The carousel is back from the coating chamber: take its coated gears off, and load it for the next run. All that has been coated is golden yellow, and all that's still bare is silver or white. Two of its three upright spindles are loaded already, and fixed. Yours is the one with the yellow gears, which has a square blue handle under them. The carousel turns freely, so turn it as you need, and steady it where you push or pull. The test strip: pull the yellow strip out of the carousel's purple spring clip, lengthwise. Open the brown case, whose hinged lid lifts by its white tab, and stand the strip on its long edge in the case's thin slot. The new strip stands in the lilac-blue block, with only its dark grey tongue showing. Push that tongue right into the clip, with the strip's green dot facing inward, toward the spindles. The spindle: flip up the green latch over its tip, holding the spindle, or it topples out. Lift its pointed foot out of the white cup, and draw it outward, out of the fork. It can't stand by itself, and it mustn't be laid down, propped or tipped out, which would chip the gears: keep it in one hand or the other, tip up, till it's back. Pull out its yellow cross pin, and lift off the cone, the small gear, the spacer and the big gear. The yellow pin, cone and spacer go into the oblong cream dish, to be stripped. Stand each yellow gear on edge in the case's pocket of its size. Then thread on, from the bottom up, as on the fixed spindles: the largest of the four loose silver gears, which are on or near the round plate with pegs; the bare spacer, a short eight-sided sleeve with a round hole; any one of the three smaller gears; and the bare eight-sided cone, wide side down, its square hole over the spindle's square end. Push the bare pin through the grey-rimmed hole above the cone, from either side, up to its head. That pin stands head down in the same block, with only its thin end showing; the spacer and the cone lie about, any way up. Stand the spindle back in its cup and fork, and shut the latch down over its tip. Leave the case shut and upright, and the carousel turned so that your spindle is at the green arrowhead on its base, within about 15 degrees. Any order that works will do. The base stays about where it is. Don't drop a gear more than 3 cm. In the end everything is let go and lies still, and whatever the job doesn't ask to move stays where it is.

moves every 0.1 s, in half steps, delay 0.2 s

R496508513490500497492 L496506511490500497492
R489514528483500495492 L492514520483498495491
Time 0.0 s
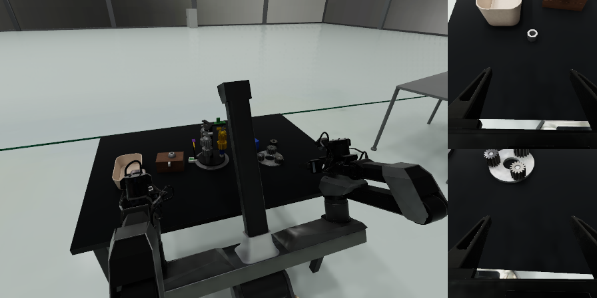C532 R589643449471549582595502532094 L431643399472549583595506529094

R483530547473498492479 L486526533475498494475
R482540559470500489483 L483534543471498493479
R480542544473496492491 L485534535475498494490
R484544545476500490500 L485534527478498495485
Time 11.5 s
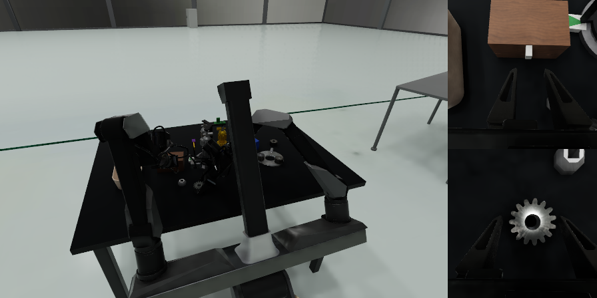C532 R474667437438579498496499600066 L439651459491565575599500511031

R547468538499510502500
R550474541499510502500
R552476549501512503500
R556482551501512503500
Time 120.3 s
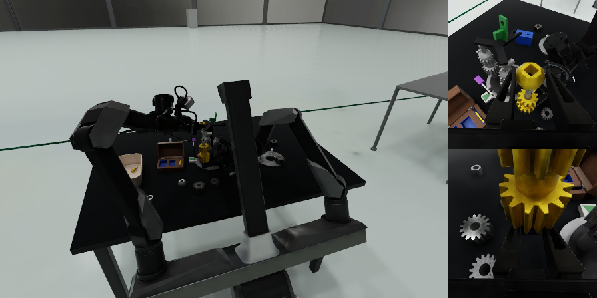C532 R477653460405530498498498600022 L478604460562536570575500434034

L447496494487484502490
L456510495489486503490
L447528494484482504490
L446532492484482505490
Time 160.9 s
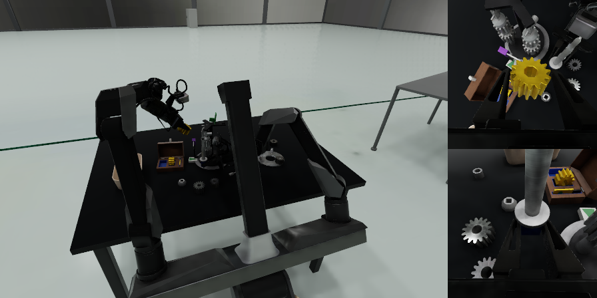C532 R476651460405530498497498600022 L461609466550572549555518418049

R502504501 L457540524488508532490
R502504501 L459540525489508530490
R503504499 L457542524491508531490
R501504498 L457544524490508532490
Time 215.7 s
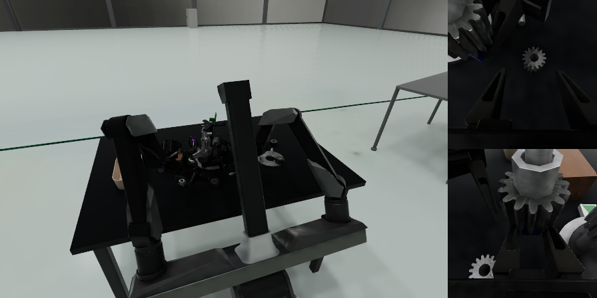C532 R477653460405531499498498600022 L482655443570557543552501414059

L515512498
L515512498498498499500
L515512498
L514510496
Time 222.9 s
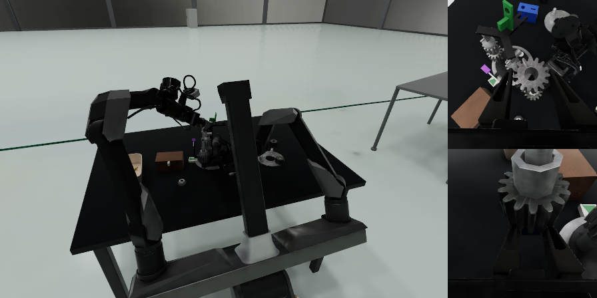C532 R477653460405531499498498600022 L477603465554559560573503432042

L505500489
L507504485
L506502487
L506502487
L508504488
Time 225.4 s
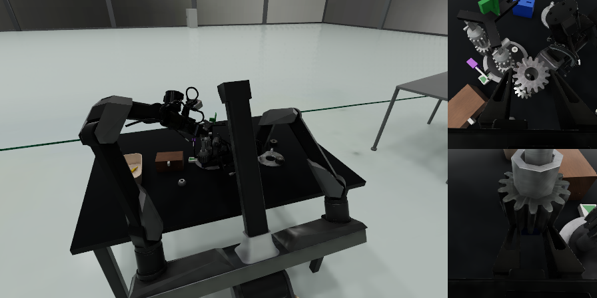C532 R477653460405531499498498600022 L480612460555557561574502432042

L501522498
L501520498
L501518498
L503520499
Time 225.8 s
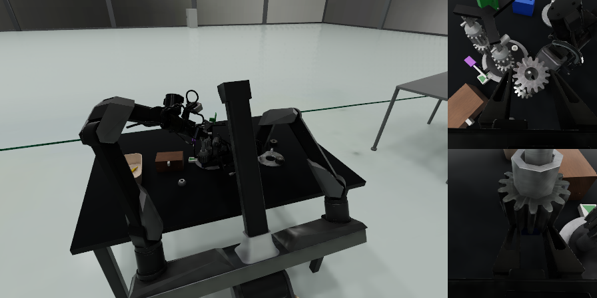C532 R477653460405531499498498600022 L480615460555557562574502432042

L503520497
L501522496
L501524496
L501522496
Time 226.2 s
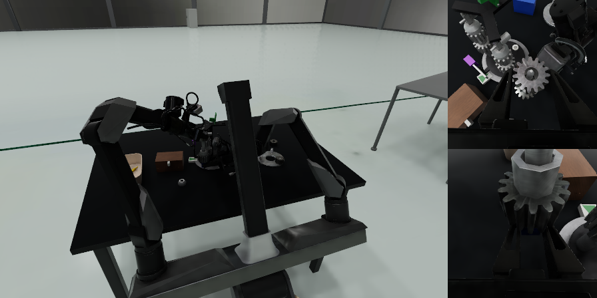C532 R477653460405531499498498600022 L480617460554556562574503433042

L501522496
L503522497
L503522497
L503522497
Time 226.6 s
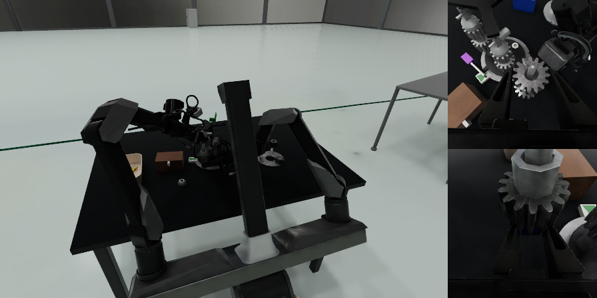C532 R477653460405531498498498600022 L480620460554556562574503433042

L501522496
L501522496
L501522496
L503522497
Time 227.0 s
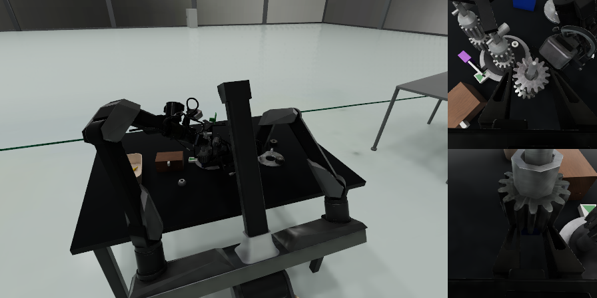C532 R477653460405531498498498600022 L480622461554556562574503433042

L501520496
L501522496
L501522496
L501520496
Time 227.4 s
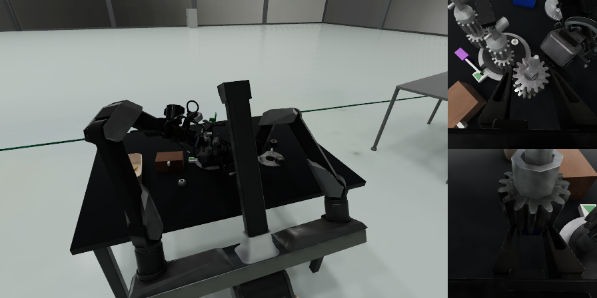C532 R477653460405531498498498600022 L480625461554557562574503433042

L501520496
L501522496
L501522496
L501522496
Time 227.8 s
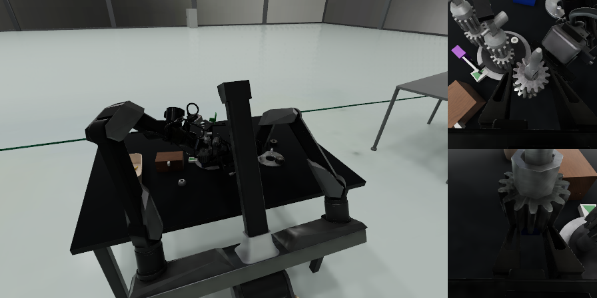C532 R477653460405531498498498600022 L480627461555556562574503433042

L502524494
L502522494
L501516496
L501510496
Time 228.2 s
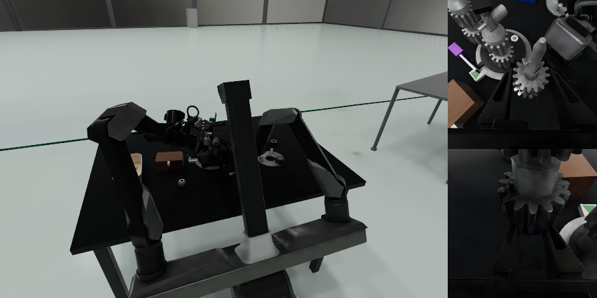C532 R477653460405531498498498600022 L480630461554556562574503433042

L502508494
L502508494
L502508494
L501508496
L501508496
L502508494
L502508494
L502508494
L502508494
L501508496
L501508496
L502508494
L502508494
L499508496
L499508496
L502508494
L502508494
L501508496
L501508496
L502508494
L502508494
L501508496
L501508496
L502508494496502501515
L502508494496502501515
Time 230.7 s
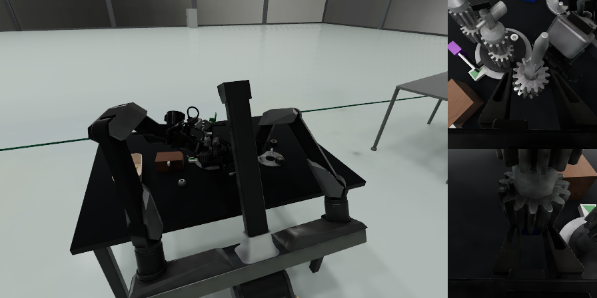C532 R477653460405531498498498600022 L480631461554557562574503433042

L501508496497500503511
R499498497 L499510496
R499496497 L500510494
R499498497 L500510494
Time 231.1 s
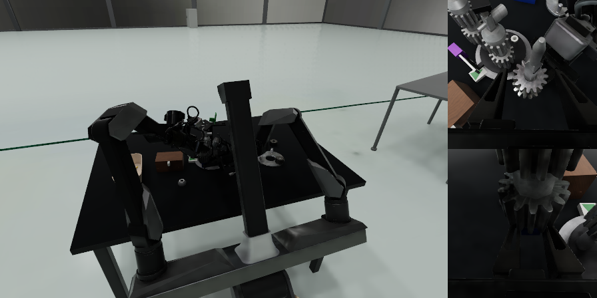C532 R477653461405532499498498600022 L480630461555556562574503433056

R499498497 L500510494
R499498497 L488494479
R499498497 L473480465
R499498497 L454488461
R499498497 L440510463
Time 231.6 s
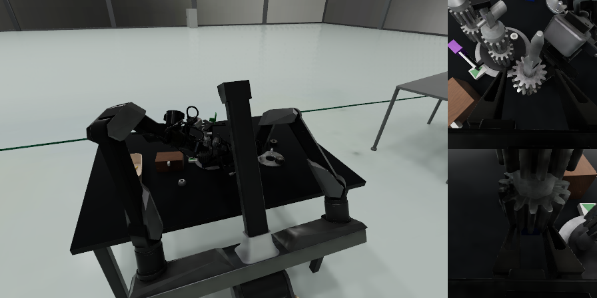C532 R477653461405532499498498600022 L479629459554557561574502432056

L456520474
R499498497 L462536482495498503496
L459554483
L455564484492496504500
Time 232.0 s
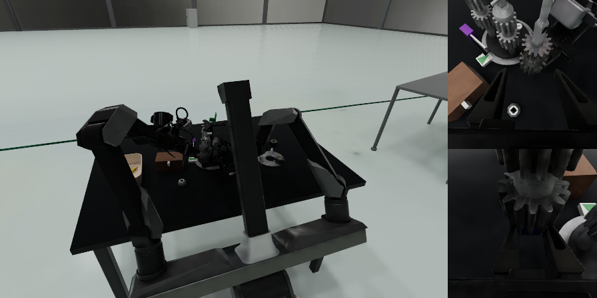C532 R477653461405532499498498600022 L470629454555556562573503432055

L458568481487496507500
L458570479487498507500
L462564482488498505500
L466566481486498506500
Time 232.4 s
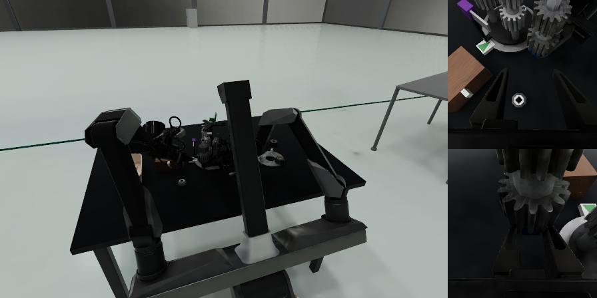C532 R477653460405531499498498600022 L462638451554558561573503432053

L472564483486498506500
L476562482486498506500
L481550486488500505500
L485542487489500503500
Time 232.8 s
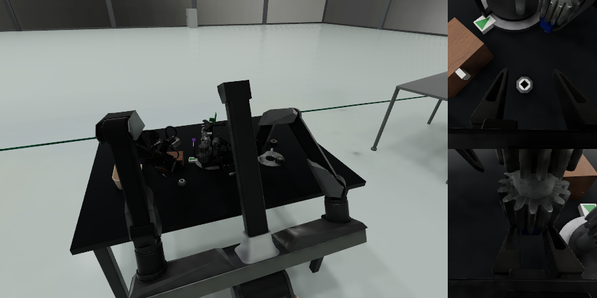C532 R477653460405531499498498600022 L456648449551563558574503432053

L487536488491498503500
L491532487491498501500
L493526489491500501500
L493524489491500501500
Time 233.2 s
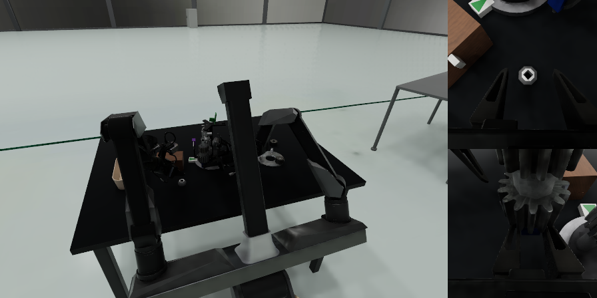C532 R477653460405531499498498600022 L453654448549567556574502432053

L492522491493500502500
L493524489493500502500
L495522490494500500500
L497518491494500500500
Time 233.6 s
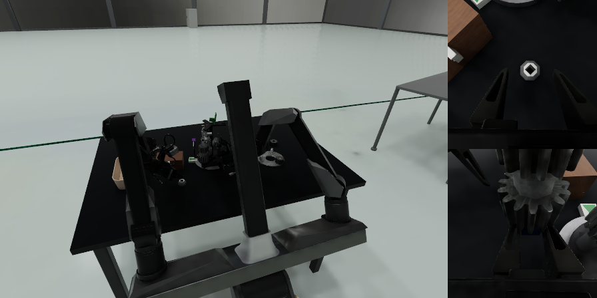C532 R477653460405531499498498600022 L452657447548569554574502432053

L499512491
L500510492
L500508494
L500508494
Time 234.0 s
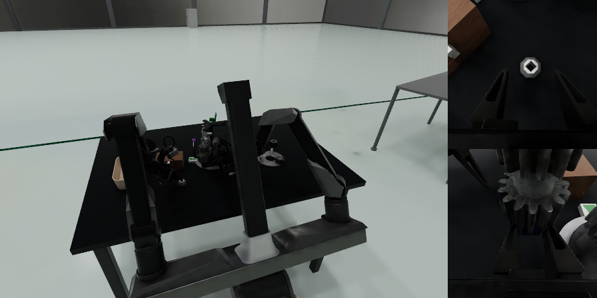C532 R477653460405531499498498600022 L451659447548569553573501432053

L500508494
L500508494
L500508494
L500508494
L499506496
L501504496
L501502496
L501502496
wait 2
L509520505
L515538513
L523554513
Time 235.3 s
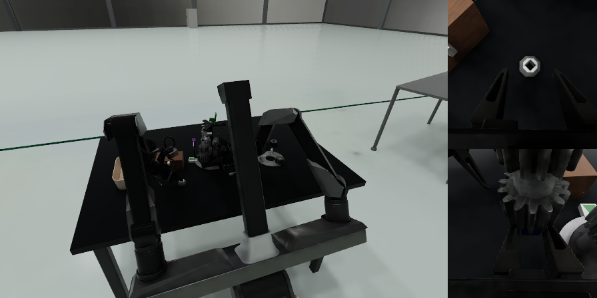C532 R477653460405531499498498600022 L451660447548570553574501432053

L524558511
L515538505494500498470
L507518498494500498470
L503504499498500499483
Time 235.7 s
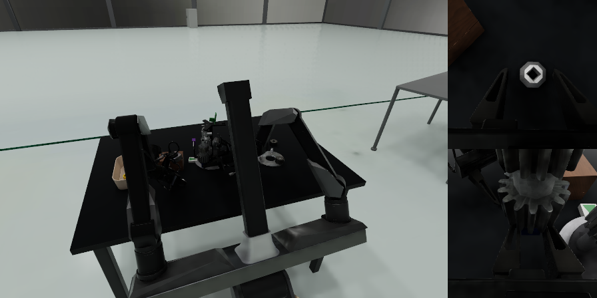C532 R477653460405531499498498600022 L454668450547570553574501433046

L502500501500500500490
L502500501500500500490
L502500501500500500490
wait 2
L502472501
L501442503
L507408513
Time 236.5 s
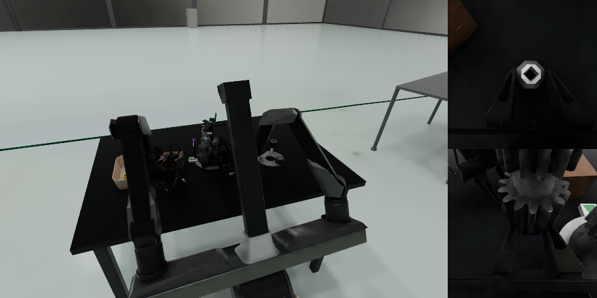C532 R477653460405531499498498600022 L455669449547571552574500433034

L512388523510500501490
L518382524510502501490
L521382521510502501490
L521382521509500499490
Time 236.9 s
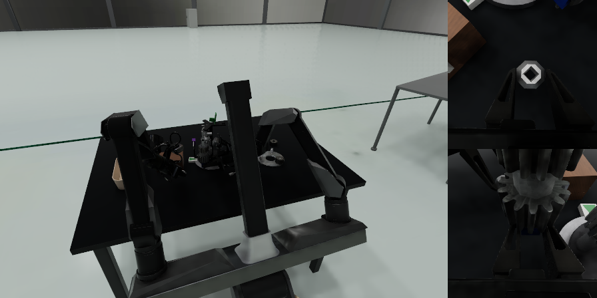C532 R477653460405531499498498600022 L457655450547573550574498433034

L522382517507500498490
L521384519508502500490
L524384518509502499490
L524388518505502497490
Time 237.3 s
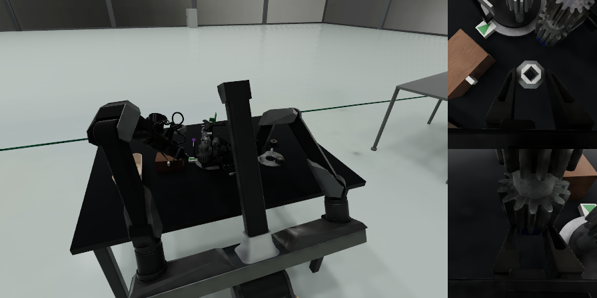C532 R477653460405531499498498600022 L461632453546573551574501433034

L524390518
L540404527
L556418536504502499490
L555452532
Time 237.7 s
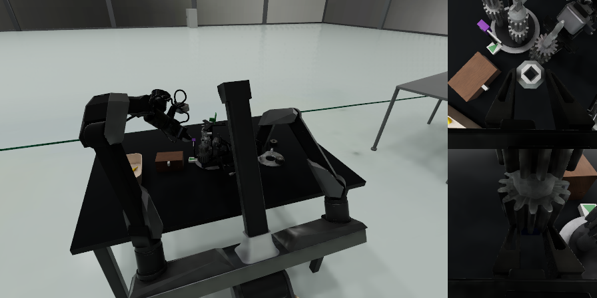C532 R477653460405531499498498600022 L465614456546572553574502433034

L542480521
L526496512
L520494510
L515492511502500501490
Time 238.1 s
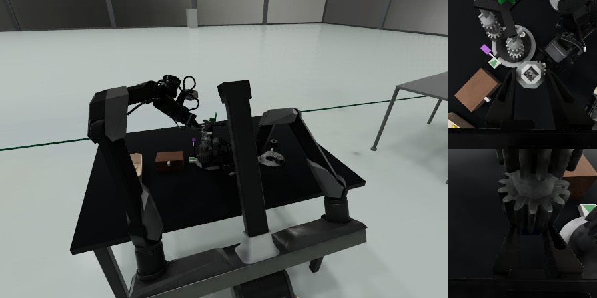C532 R477653460405531499498498600022 L473606461546571553574502432034

L515494511
L516494509
L514494509
L511496505
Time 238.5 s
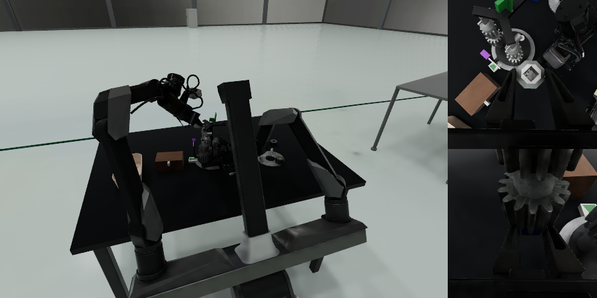C532 R477653460405531499498498600022 L476605463546571553574503432034

L505496504
L501496503
L501496503
hold
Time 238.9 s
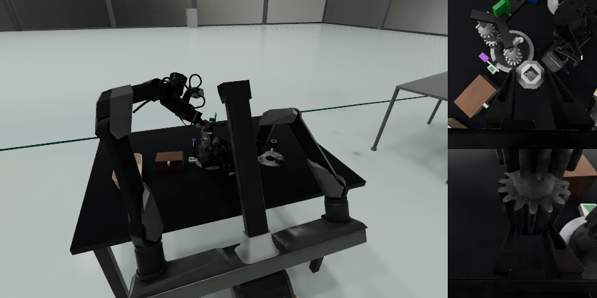C532 R477653460405531499498498600022 L477604463546571553573503432034

hold
L504498495
L507500492
L505502489
L505502489
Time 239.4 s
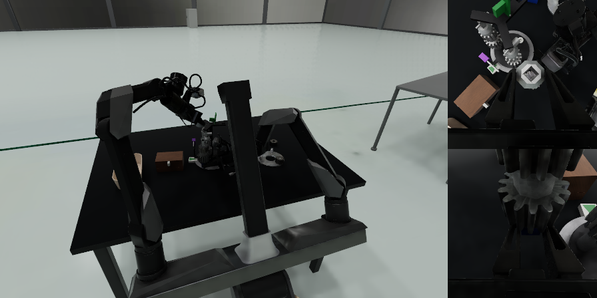C532 R477653460405531499498498600022 L478605463546571553573503432034

L505502489499500497490
L505502489
L505504491
L505506491
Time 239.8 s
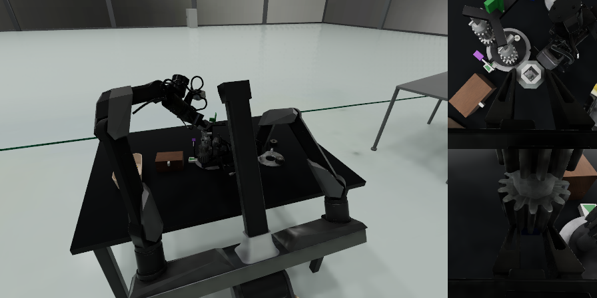C532 R477653460405531499498498600022 L479606461546572552573502432034

L504506493
L501508496
L498510499
L496510499
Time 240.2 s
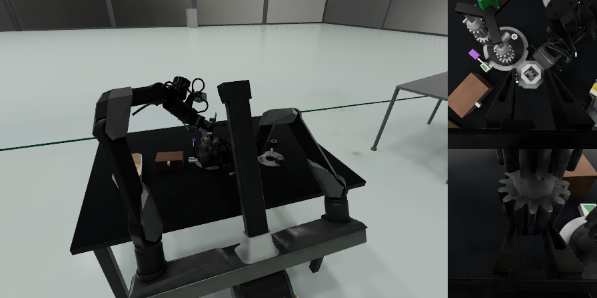C532 R477653460405531499498498600022 L480608460546572552573502432034

L496512499
L497512501
L497510501
L497510501
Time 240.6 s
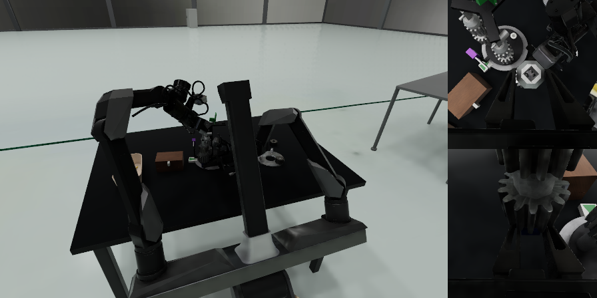C532 R477653460405531499498498600022 L480610459547572552573501432034

L498512499
L498512499
L499514497
L499514497
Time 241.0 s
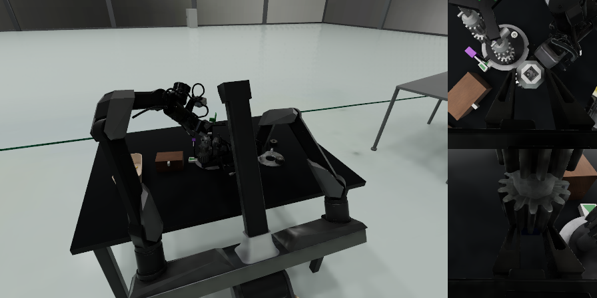C532 R477653460405531499498498600022 L480612460546572552574502432034

L499512497
L499512497
L498514499
L498514499
